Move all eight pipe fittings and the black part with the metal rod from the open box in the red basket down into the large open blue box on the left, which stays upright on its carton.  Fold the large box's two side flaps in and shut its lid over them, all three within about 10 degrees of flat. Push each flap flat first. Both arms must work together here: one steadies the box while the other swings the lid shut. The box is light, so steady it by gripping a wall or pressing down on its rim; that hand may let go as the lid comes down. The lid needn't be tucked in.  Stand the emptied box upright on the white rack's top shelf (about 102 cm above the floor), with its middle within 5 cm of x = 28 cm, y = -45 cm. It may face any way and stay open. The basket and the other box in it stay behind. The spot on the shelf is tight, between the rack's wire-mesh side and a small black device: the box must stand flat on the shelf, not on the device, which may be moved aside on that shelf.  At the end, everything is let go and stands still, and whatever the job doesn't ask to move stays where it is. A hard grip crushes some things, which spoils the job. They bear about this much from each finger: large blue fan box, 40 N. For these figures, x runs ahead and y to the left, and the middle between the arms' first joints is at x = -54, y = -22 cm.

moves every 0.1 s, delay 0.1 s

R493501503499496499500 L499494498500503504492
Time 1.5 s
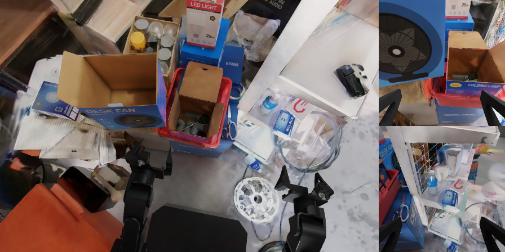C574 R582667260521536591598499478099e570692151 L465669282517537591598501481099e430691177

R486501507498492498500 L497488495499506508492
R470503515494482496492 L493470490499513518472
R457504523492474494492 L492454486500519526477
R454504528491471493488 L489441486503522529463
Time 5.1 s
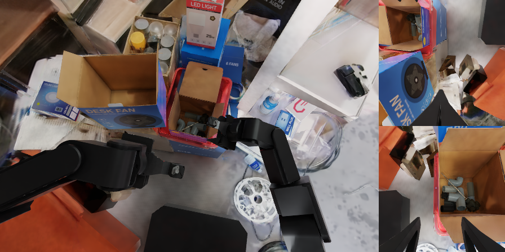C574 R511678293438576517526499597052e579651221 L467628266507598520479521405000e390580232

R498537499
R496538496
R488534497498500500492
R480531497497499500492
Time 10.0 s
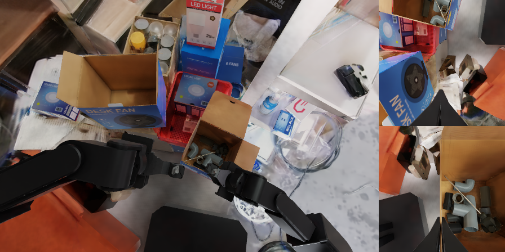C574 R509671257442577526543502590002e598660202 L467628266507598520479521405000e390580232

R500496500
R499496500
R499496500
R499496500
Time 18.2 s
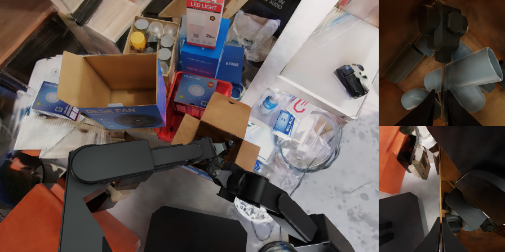C574 R509670256442577526542501591002e599659202 L508701277507600505531502405014e442610259

L500501498500501501495
L501501498500501500495
L501501499500501500495
hold
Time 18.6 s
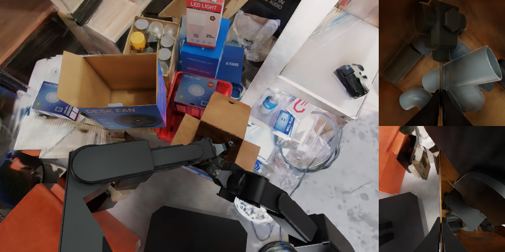C574 R509670256442577526542501591002e599659202 L508701276507600504531502405004e442610259

hold
hold
L499500501501500500509
hold
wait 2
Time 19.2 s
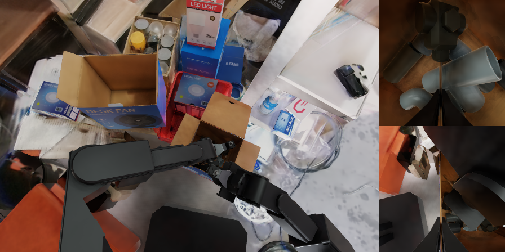C574 R509670256442577526542501591002e599659202 L508701277507600505531503405003e442610259

hold
L500498500
L500496500
L501490500499500500500
L502485500
L502482501499500499500
L503478503
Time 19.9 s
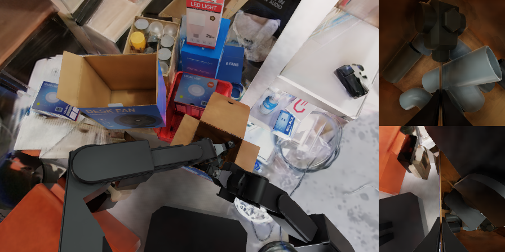C574 R509670256442577526542501591002e599659202 L508700276505600503531502405003e442609259

L504479504500500498500
L503483504
L503487503
L503489503
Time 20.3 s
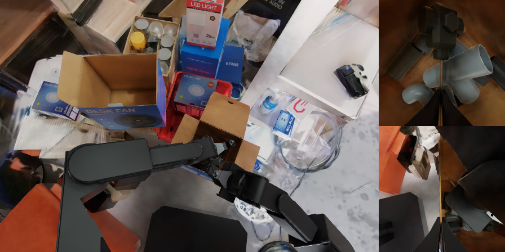C574 R509670256442577526542501591002e599659202 L508697276505600503531501405004e441608259

L502489503
L502489503
L502489503
L502492502
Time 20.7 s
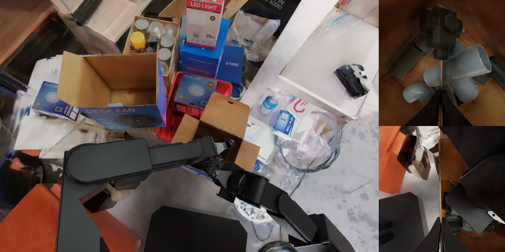C574 R509670256442577526542501591002e599659202 L508696277506600503531501405003e441607259

L502496501
L501498500
hold
hold
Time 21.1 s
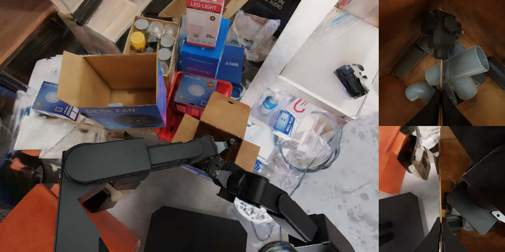C574 R509670256442577526542501591002e599659202 L509695277506600503531501405003e440606259

hold
hold
hold
L500500500500500500490
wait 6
L500495500499500500498
L500490499498501501498
L502478500496501501498
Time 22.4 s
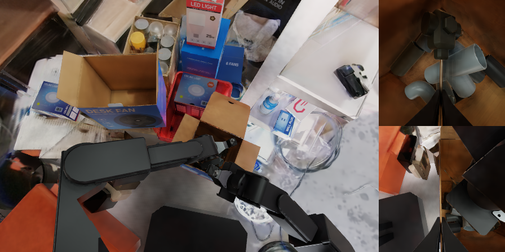C574 R509670256442577526542501591002e599659202 L508694276506600501531500405003e440605259

L504469500495501502498
L504458504487497504498
L504452504477492505498
L505450515484493505498
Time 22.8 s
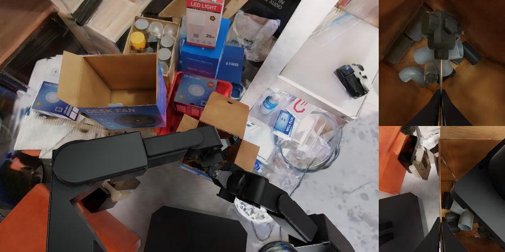C574 R509670256441577526542501591002e599659202 L507678272499597475535477409003e441597259

L506449516490497505497
L507447510494502506498
L508450510500505506498e532445492
L499447510508507505498
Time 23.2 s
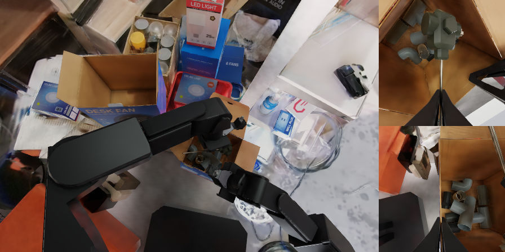C574 R509670256442577526542501591002e599659202 L509659275494593463537468413003e444588258

L488446513514508505498
L480443509514508500498
L475442509517508499498
L472440510518508498498
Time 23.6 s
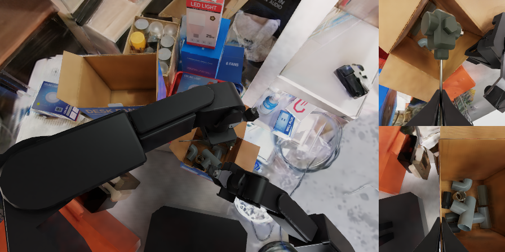C574 R509670256442577526542501591002e599659202 L503632280488598486525489404003e443563250

L474439509518509497498e470457470
L469443512518509497498e468462468
L457450517520507499498
L444466521517504498498
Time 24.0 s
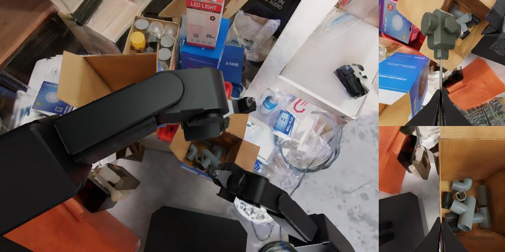C574 R509670256442577526542501591002e599659202 L494610285492599511513512402003e431550240

L438475521515504499498
L438478522515503499498e455498474
L440477522515504499498e458501474
L439482528515504500498
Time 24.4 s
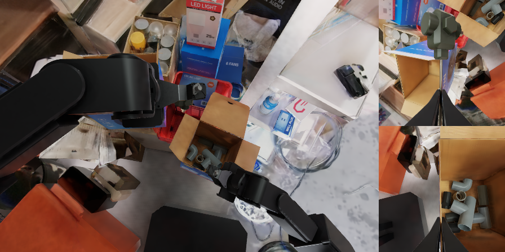C574 R509670256442577526542501591002e599659202 L470598293496593535504535407003e411549230

L442488535515503498498
L450499547507499497498
L460511554499497497498
L468531561496495500498
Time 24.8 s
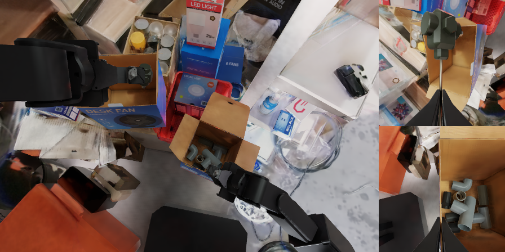C574 R509670256442577526542501591002e599659202 L446595310500587550498550413003e402555228

L476538558495496499498
L487552540493497499498e521533535
L493564524492496499498e512537529
L500574510491499500498
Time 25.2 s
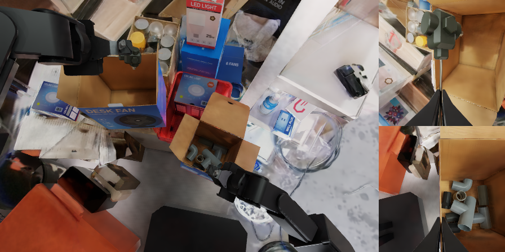C574 R509670256442577526542501591002e599659202 L440610325500590544501544410003e408563238

L500576505490499501498
L502573504490499500498
L503574503489499500498
L502571500487500501498e523540523
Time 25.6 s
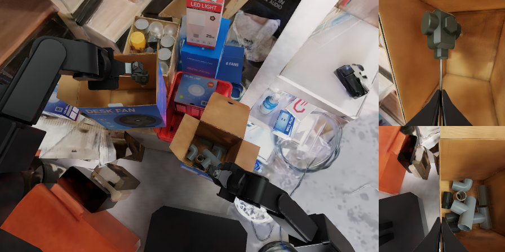C574 R509670256442577526542501591002e599659202 L440641327501595531501531405003e413577247

L501568497485500500498e530540523
L504561500488498497498
L501556501491497500498
L501546500493498500498
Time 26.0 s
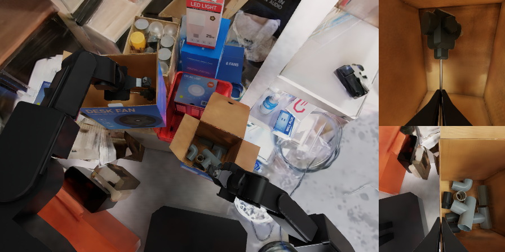C574 R509670256442577526542501591002e599659202 L440661326503599516500516401003e421589253

L500541499495498500498
L501528499497498500498
L498521498498499502498
L498514498
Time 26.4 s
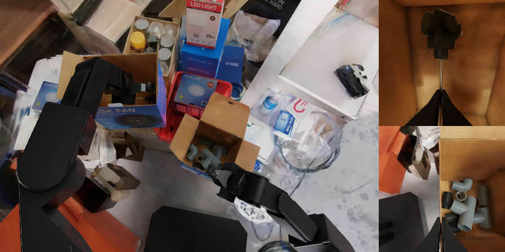C574 R509670256442577526542501591002e599659202 L441672326506599511502511401003e428595256

L500511498
L501510498
L501510498
L501510497
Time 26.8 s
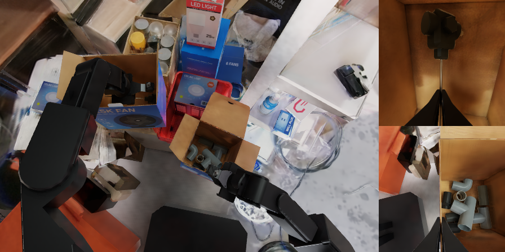C574 R509670256442577526542501591002e599659202 L441673326506599512503512401003e428596257

L500510497
L501508497
L501503499
hold
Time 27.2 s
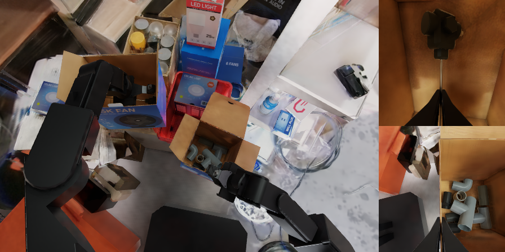C574 R509670256442577526542501591002e599659202 L441675326504599510502510401003e429597257

hold
L500500500500500500514
L500500500500500500514
L500500500500500500511
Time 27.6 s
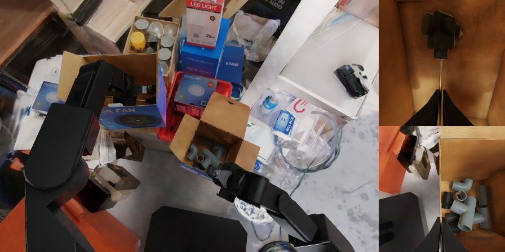C574 R509670256442577526542501591002e599659202 L441675326504599510502510401014e429597257

hold
hold
hold
hold
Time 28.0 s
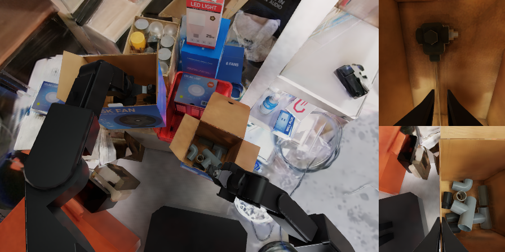C574 R509670256442577526542501591002e599659202 L441675326504599510502510401015e429597257

L499493500501500501500
L499485500
L499464500503502501500
L494441504507500501500
L494426507514500500500
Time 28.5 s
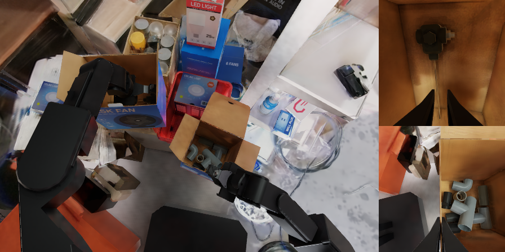C574 R509670256442577526542501591002e599659202 L441669325500599512502512401015e426593255

L497426506518501501500
L505428498514504499500
L508427496511504498500
L505425497511502499500
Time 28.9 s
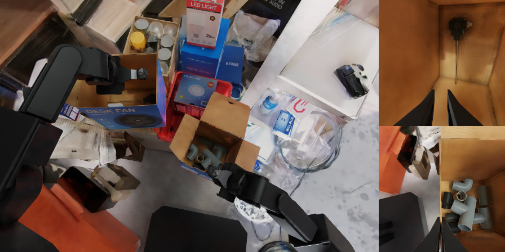C574 R509670256442577526542501591002e599659202 L439642327497595530502531405015e412580248

L503424496510501499500e484476482
L499426494510501499500e484479482
L502427493510501497500
L508435475508501498500
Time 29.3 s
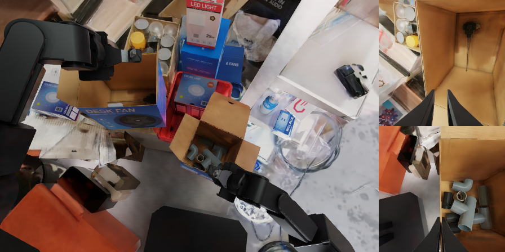C574 R509670256442577526542501591002e599659202 L441611325498590543501543410015e407569240

L515445460507500499500
L522468446505503501500
L529482441504504502500
L543498444497508504500
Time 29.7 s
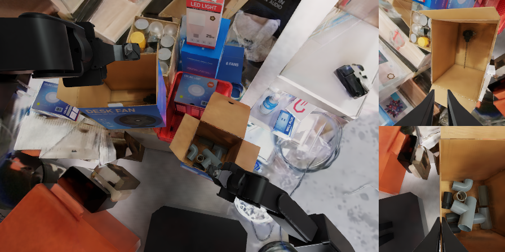C574 R509670256442577526542501591002e599659202 L448595311498587549505549413015e402561233

L553507451491510506500e519472496
L557518466488509508500e539470508
L560520473488510509500
L558527478487509508500
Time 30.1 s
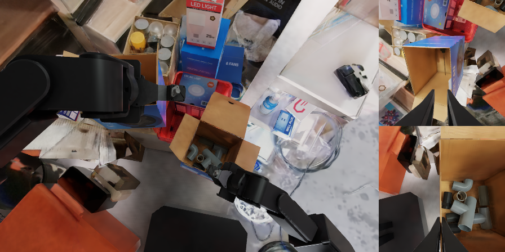C574 R509670256442577526542501591002e599659202 L472600293497594534492534406015e411553233

L553534480486508507500
L546548483484508507509e553500522
L539553487484508505509e552506521
L526559493486506506516
